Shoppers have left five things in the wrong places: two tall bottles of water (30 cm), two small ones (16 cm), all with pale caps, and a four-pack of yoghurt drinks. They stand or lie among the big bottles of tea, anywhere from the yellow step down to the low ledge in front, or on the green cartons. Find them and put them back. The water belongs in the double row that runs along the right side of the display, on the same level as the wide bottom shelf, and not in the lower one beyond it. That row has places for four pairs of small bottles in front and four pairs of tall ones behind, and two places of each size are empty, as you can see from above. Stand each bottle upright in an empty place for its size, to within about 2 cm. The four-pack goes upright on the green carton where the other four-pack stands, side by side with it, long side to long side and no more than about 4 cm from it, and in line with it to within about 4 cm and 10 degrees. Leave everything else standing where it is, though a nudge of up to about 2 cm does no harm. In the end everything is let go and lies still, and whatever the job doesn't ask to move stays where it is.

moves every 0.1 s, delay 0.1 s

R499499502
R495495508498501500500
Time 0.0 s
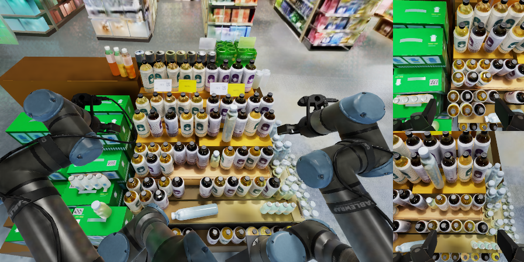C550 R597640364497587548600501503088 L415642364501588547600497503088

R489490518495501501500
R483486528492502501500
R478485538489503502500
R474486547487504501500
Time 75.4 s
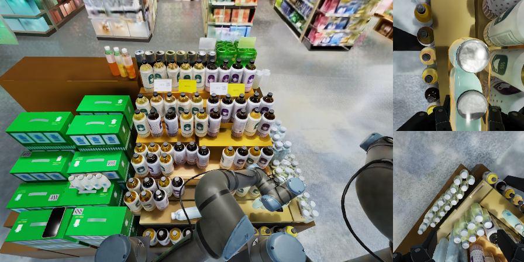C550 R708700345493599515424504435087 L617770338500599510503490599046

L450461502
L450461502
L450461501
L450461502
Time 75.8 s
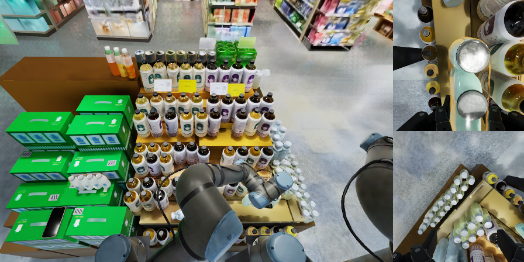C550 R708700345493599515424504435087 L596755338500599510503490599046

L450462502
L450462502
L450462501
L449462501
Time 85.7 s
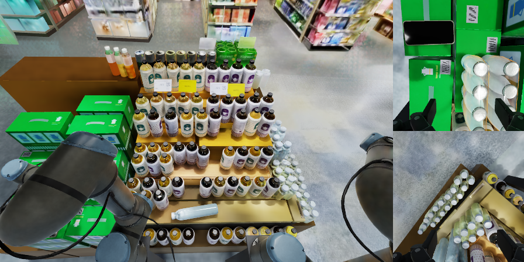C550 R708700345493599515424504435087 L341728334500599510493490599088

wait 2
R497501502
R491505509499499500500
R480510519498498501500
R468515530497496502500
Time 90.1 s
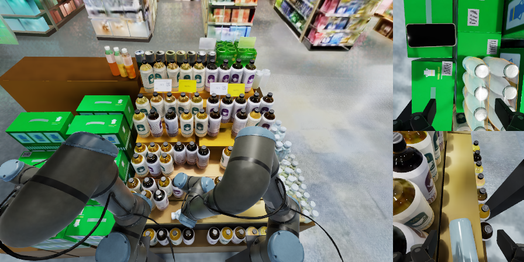C550 R524778339560580499506494400087 L341727333500599510493490599088

R451554486507489495500
R469537490505493497500
R486517495502497498500
R497504499
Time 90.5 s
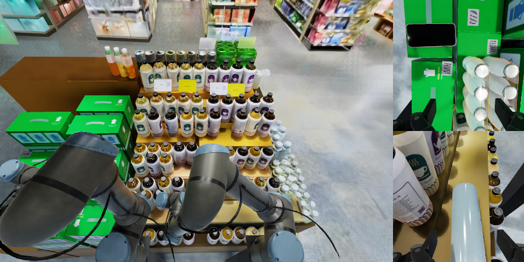C550 R510793336563577511517500401087 L341727333500599510493490599088

hold
hold
hold
R501503499500500500491
R501506499500500500491
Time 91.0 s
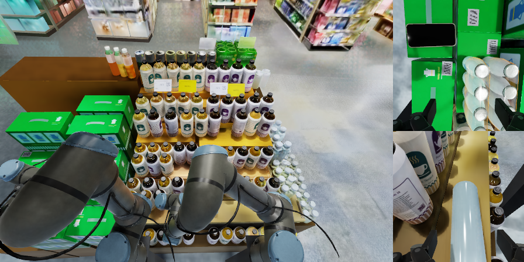C550 R510794336563577511517500401087 L341727333500599510493490599088

R502511498500500500492
R502514498
R501516498
R501516498
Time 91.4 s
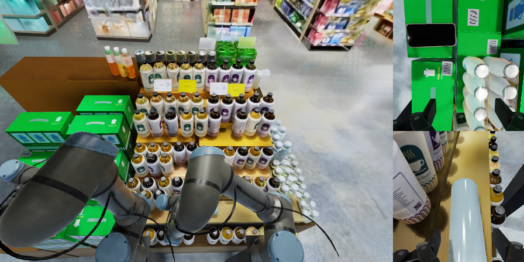C550 R511798335564576511517500401078 L341727333500599510493490599088

R501516498
R501515498
R500515499
R499515499
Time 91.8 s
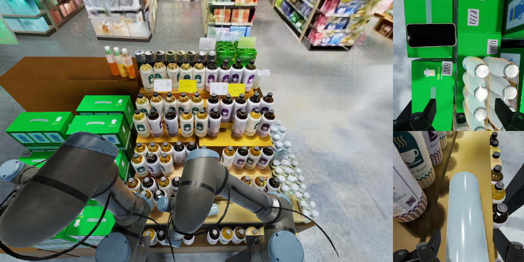C550 R511804335564576511517500401078 L341727333500599510493490599088

R499516499
R500511499
R500510500
R499510500
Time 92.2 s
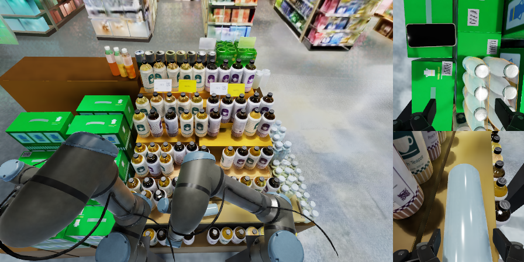C550 R511808334563577511517500401078 L341727333500599510493490599088

R499511500
R500508500
R500505500
R500504500
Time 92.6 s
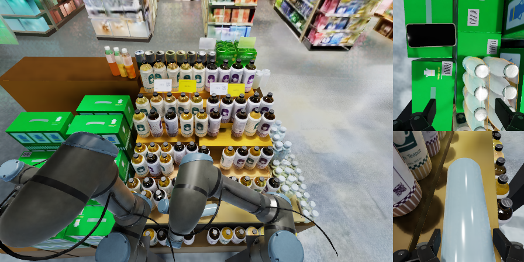C550 R511812334564576511517500401078 L341727333500599510493490599088

R499502500
hold
R499500500500499500460
R500500500500500500460
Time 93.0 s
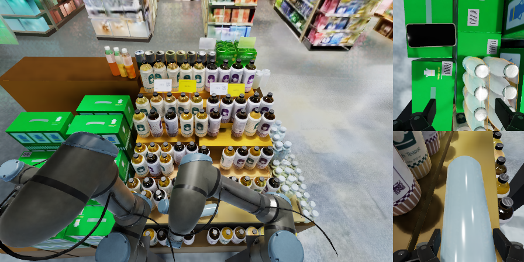C550 R511812334563577511517500401077 L341727333500599510493490599088

R500500500500500500460
R500500500500500500460
R500500500500500500460
R500500500500500500460
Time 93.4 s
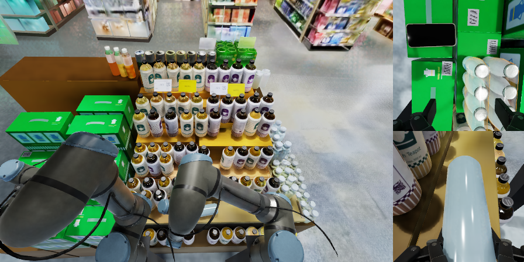C550 R511812334563577511517500402060 L341727333500599510493490599088

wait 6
R500498500
R500496500
R500489500
R500483500
R499472500500501507490
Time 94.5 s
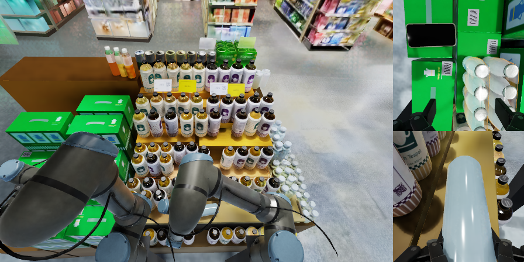C550 R511809334564576511517500402060 L341727333500599510493490599088

R498465500499502513490
R497469501499502519490
R496478501498502521490
R496485502498502522490
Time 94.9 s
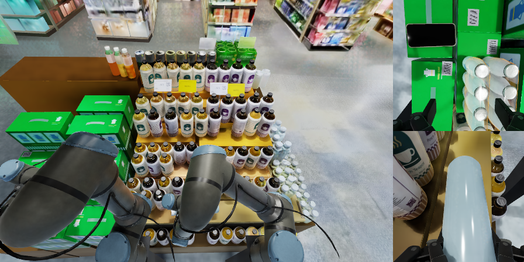C550 R511799334547588509515502401060 L341727333500599510493490599088

R496485502498503522490
R496486502499503522490
R497485501498503522490
R496485501498502522490
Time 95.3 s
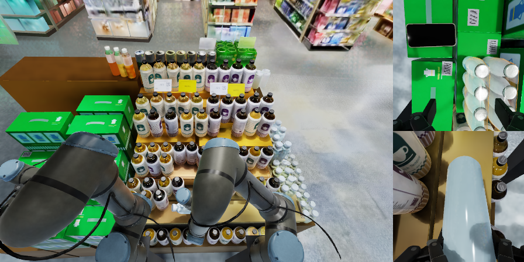C550 R510794335521597507510505401060 L341727333500599510493490599088

R495485502498502522490
R493487503499503522490
R492487504498503522490
R491488503498503522490
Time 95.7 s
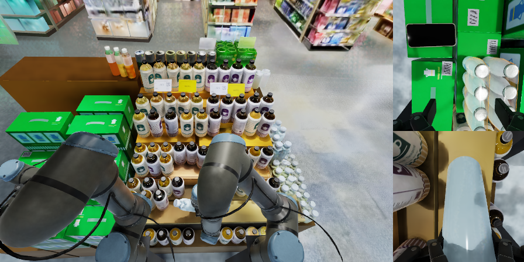C550 R507789336493600505505505400060 L341727333500599510493490599088

R490488504498502522490
R490489504499503522490
R490489505499503521490
R491489504498503521490
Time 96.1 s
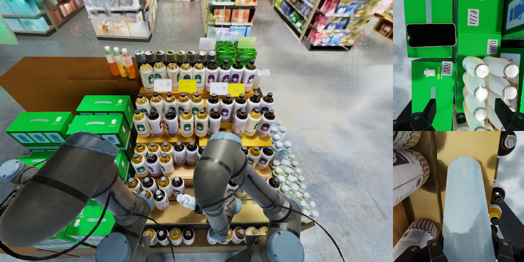C550 R503785337466594505500505400060 L341727333500599510493490599088

R490488504498502522490
R491488504498502522490
R490488504499503522490
R490488504498503522490
